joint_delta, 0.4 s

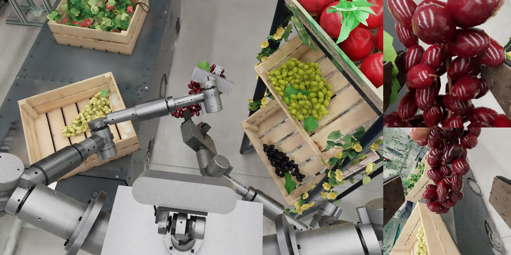R joints 124 -110 -131 -87 -37 58 117, 472 46 276, 91 28 -31, -8 -62 -78, 78. L joints 22 111 -48 -58 -7 77 -53, 647 -20 317, 67 -7 -74, -27 -95 -16, 66. Camera -155 -25 1313, 49 6 -87, 13 -99 0

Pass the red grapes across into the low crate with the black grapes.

R585489531654491411574500 L500500500500500500500460
